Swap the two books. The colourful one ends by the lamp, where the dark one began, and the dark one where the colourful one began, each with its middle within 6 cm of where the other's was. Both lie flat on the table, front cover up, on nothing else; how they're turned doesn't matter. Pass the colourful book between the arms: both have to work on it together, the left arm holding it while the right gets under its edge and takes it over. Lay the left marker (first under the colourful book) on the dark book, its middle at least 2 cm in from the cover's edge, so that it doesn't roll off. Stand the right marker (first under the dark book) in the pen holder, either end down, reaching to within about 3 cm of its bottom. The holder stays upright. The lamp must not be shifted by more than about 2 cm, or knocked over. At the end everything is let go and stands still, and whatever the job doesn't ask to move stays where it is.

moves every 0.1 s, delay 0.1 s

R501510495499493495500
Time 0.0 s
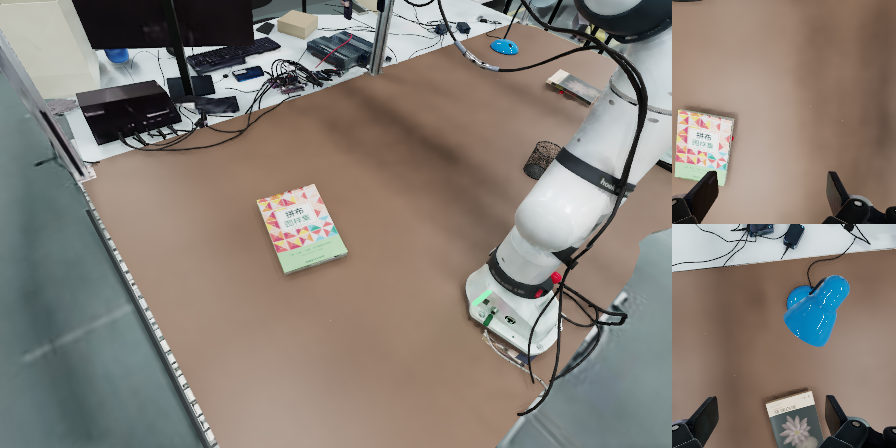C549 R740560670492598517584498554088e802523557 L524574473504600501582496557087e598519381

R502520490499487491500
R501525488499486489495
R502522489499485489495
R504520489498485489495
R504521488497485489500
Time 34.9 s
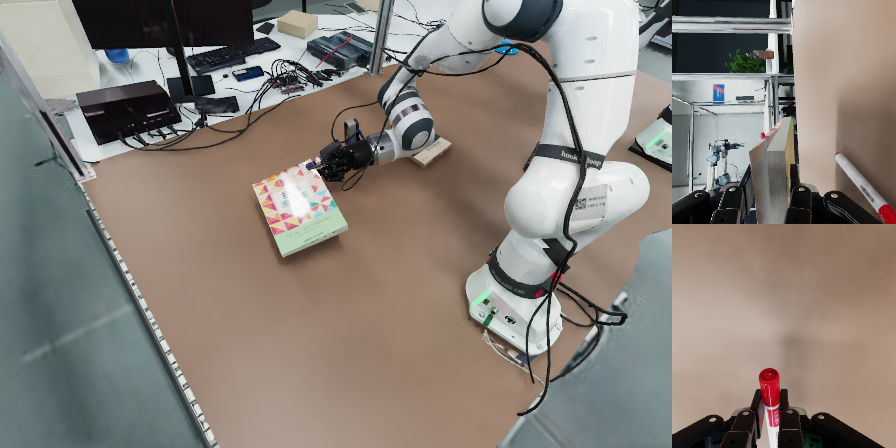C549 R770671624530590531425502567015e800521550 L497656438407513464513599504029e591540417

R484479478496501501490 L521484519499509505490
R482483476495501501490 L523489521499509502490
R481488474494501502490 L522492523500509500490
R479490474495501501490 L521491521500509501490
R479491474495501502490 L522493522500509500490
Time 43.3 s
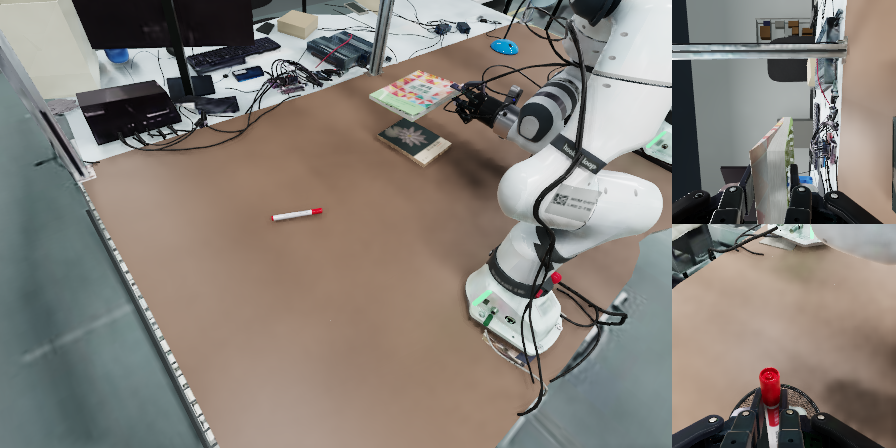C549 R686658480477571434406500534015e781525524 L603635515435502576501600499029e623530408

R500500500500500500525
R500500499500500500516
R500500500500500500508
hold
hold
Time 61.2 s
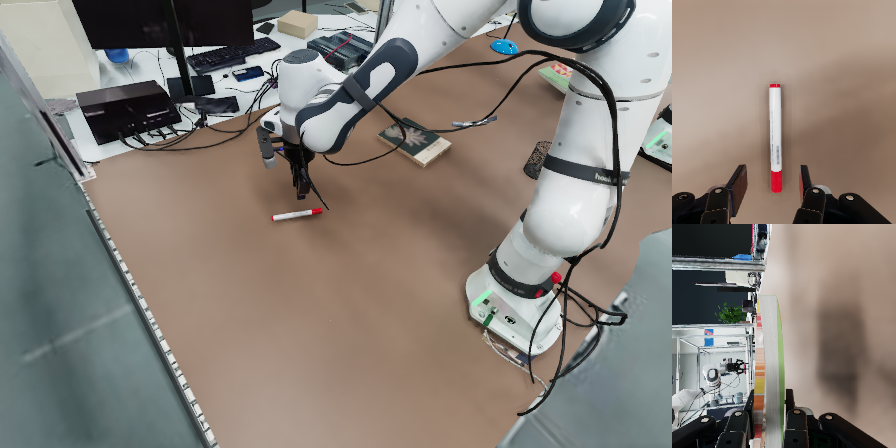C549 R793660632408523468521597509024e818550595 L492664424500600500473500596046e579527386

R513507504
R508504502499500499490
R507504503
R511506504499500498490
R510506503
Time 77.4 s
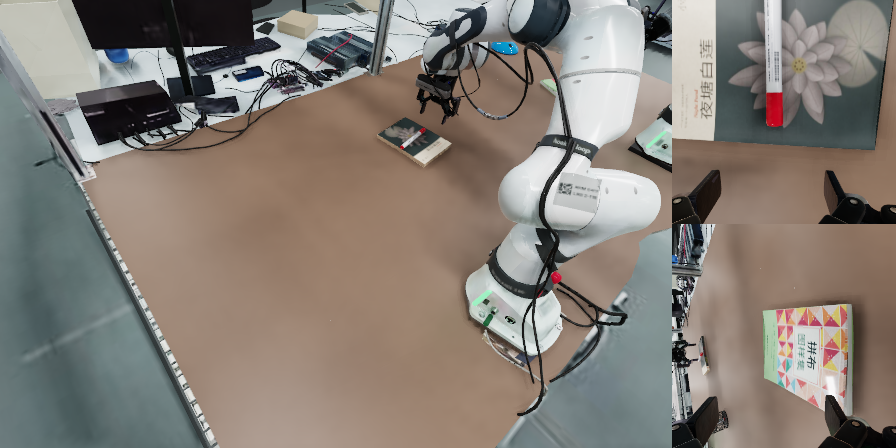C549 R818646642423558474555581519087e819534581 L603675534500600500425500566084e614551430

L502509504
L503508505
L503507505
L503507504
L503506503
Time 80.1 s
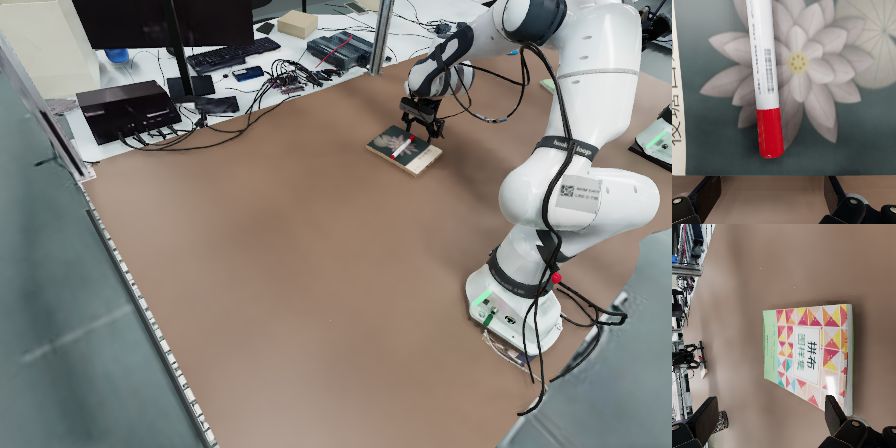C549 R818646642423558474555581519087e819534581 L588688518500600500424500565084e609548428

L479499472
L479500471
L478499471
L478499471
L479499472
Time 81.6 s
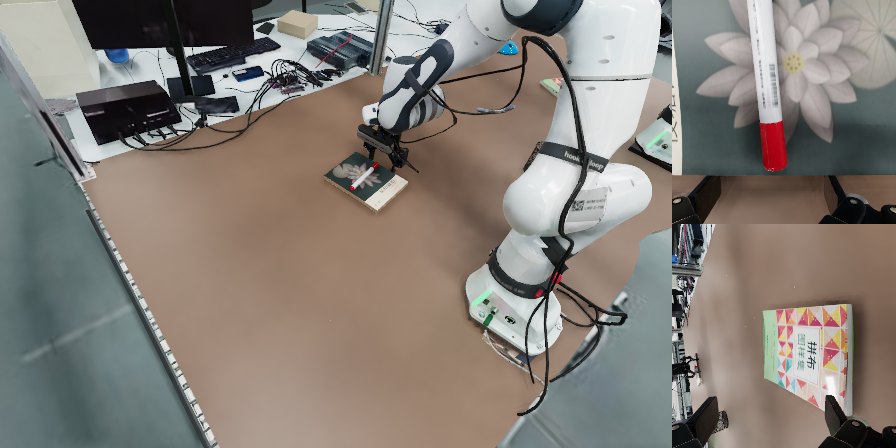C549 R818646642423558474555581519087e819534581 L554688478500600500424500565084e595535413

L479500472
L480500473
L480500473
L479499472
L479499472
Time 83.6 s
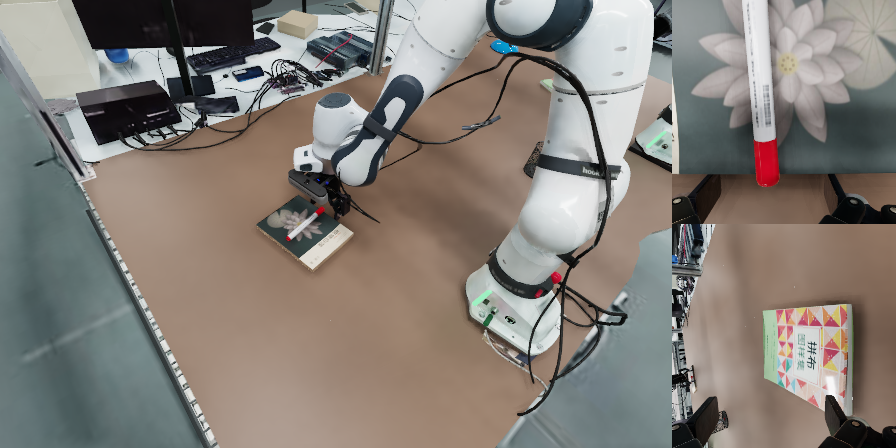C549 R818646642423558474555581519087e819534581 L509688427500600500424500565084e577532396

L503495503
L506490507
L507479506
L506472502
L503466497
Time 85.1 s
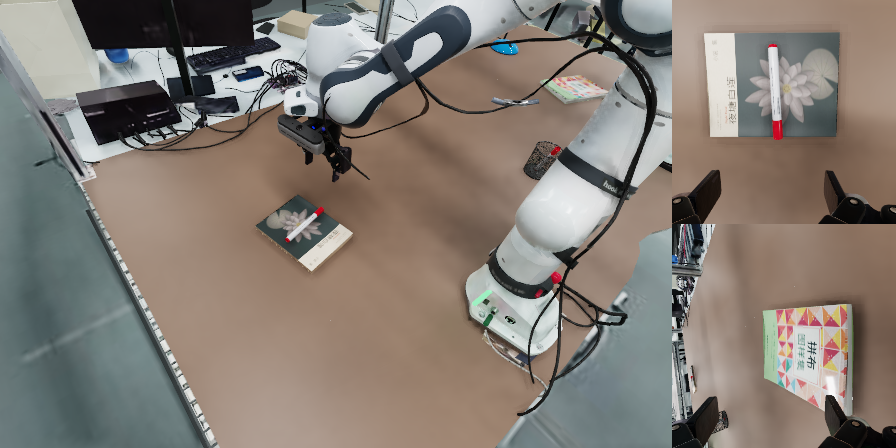C549 R818646642423558474555581519087e819534581 L506647423500600500424500566084e595518373

L501502501
hold
hold
hold
hold
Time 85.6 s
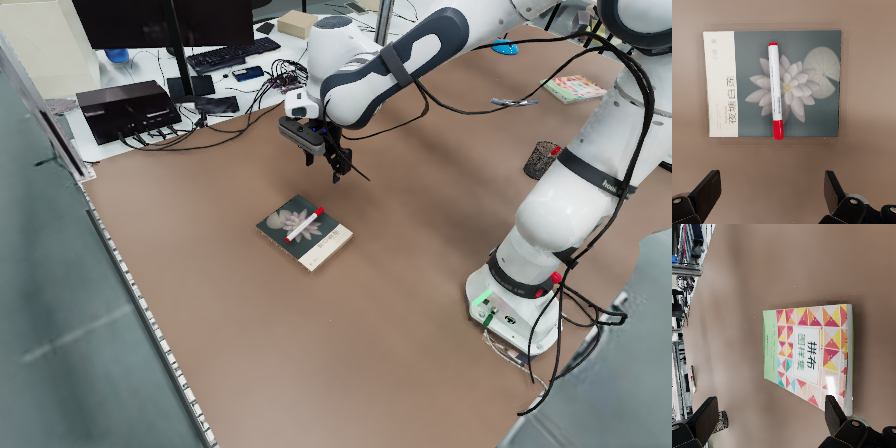C549 R818646642423558474555581519087e819534581 L506648423500600500425500566084e595518374

hold
hold
hold
hold
hold
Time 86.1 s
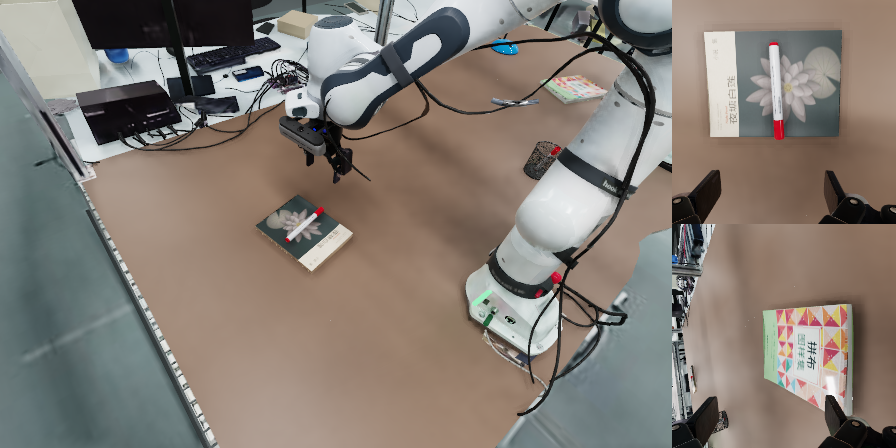C549 R818646642423558474555581519087e819534581 L506648423500600500425500566084e595518374

hold
hold
hold
hold
hold
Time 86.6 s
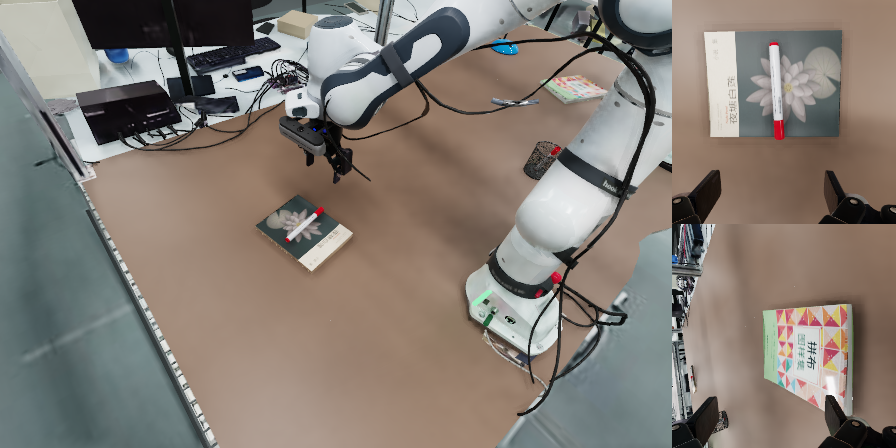C549 R818646642423558474555581519087e819534581 L506648423500600500425500566084e595518374

done
